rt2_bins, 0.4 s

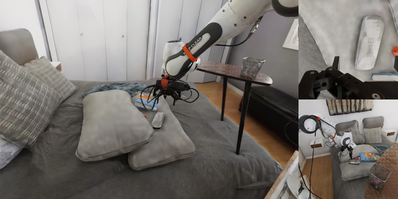R 651 65 -177, 8 -6 -99, 72 70 1, 88. Camera 81 647 245, 70 -56 -44, -60 -80 6

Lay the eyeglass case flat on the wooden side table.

0 137 132 123 126 128 124 0
